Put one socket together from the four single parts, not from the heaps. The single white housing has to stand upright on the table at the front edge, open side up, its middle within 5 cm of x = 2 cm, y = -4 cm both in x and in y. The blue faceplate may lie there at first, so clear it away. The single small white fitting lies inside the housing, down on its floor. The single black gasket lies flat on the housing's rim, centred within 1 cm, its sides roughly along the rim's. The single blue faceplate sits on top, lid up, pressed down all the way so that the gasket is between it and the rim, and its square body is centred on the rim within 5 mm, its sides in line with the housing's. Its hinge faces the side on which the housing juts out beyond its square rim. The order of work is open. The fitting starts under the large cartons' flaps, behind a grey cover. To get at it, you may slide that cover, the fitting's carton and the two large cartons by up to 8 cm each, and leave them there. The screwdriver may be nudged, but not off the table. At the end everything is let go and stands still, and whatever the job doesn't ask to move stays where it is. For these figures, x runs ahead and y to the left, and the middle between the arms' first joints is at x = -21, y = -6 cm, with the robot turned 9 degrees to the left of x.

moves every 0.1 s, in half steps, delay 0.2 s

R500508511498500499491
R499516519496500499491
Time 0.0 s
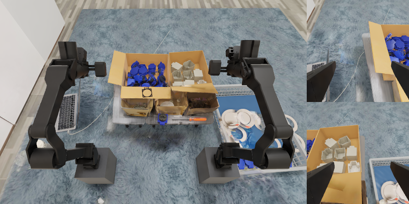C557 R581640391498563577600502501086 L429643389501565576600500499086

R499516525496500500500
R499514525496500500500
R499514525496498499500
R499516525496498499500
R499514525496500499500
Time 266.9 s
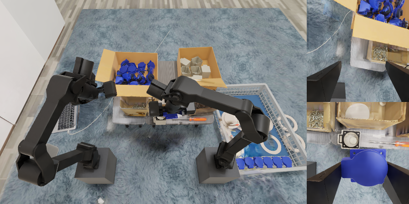C557 R517670344498597524600500508059 L445655356514588546597479513069

R481516499501506498490
R489510500
R492508499
R490510498
R489514500
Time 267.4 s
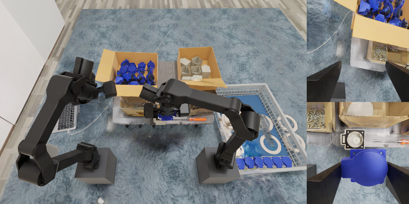C557 R514673344500597525600499505059 L445655356514588546597478513069

R489514500
R492512499
R492510499
R494508500
R494508500
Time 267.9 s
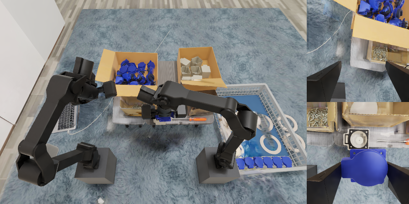C557 R511676344500597524600499505059 L445655356514588546597478513069

R494508500
R494508498
R496508499
R496508500
R494508500
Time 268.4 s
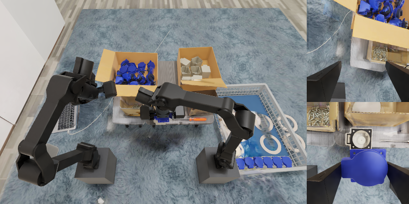C557 R510677344500597525600499505059 L445655356514588546597478513069

R494508498
R494508498
R496508500
R494508500
R496504500
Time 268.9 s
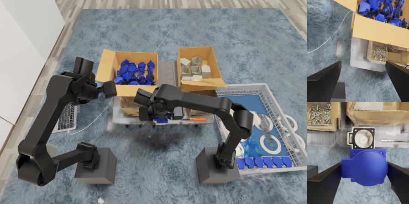C557 R509679344500597525600499505059 L445655356514588546597478513069

hold
hold
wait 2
R500506511
R501510522
R501512526501502498490
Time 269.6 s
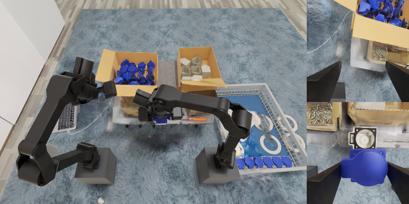C557 R508680345500597525600499504059 L445655356514588546597478513069

R502510524
R501510522
R499506515
R500506511
R500508513
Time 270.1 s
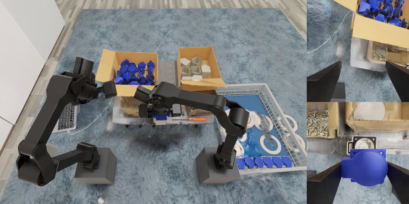C557 R508682350501597525600498503059 L445655356514588546597478513069

R501508515500502500490
R501510513
R500506513
R498506510
R500506511
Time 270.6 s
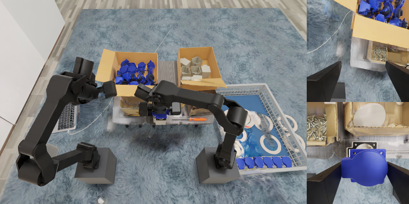C557 R508684353501597525600498503059 L445655356514588546597478513069

R498506510
R500506506
R500506504
R501508503
R500510500
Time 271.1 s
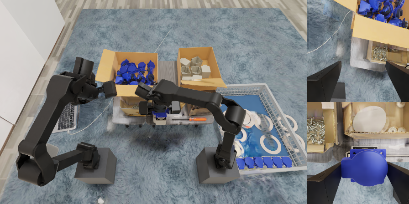C557 R508686355501597525600498503059 L445655356514588546597478513069

R500510500
R500510500
R499510502
R502510501
R500510500
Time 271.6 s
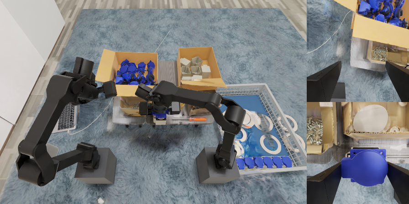C557 R508688355501597525600498503059 L445655356514588546597478513069

R500508500
R500504500
hold
hold
hold
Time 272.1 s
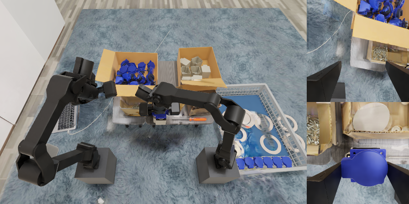C557 R508690355501597525600498503059 L445655356514588546597478513069

R502504501
R500508500
R503512499
R500510500
R500506500
R500506500
R503510499
R501510498
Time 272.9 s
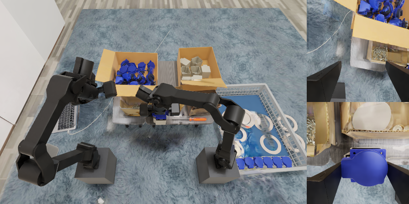C557 R508692355501597525600498503059 L445655356514588546597478513069

R500510500
R502506501
R500508500
R500508500
R500510500
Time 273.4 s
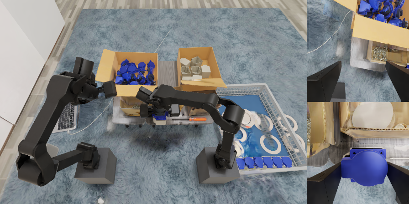C557 R508693355501597525600498503059 L445655356514588546597478513069

R501510498
R501506498
R500506500
R502510501
R503512499
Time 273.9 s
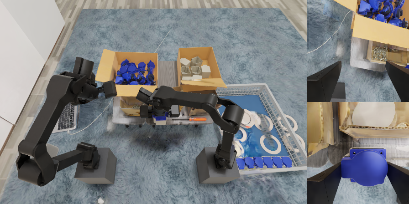C557 R508695355501597525600499503059 L445655356514588546597478513069

R500500500
R500500500
hold
hold
hold
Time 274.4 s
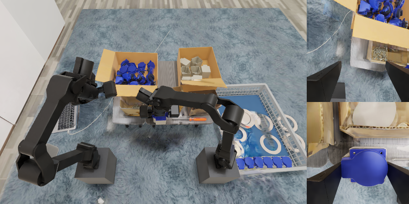C557 R508695355501597525600499503059 L445655356514588546597478513069

R500500500
R500498500
R500498500501500503514
R500498500501500503514
R502500501500500500511
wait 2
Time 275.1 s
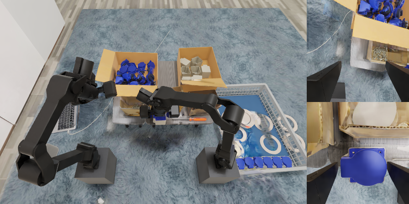C557 R508695355500597525600499503073 L445655356514588546597478513069

hold
hold
R500478500
R500458500
R502466501502500501492
R507488498500500500492
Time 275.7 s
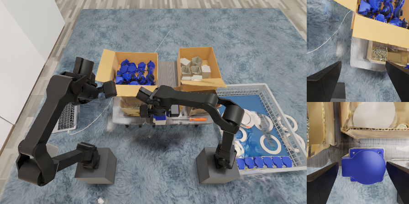C557 R508690356500597525600499503069 L445655356514588546597478513069

R505502498500500500485
R507502498500500500485
R509502499500500500485
R508500501500500500485
R504502500500500500485
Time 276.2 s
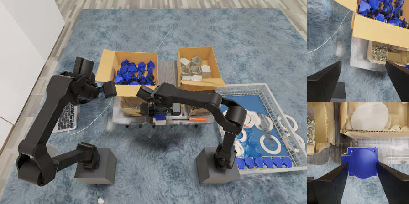C557 R510690355500597525600499503036 L445655356514588546597478513069

R502500501500500500494
R501500498500500500492
hold
hold
hold
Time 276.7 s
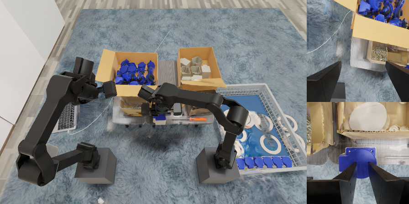C557 R510690355500597525600499503021 L445655356514588546597478513069

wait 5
R500504500
R499508502
R500508500
R500508500
R500510500
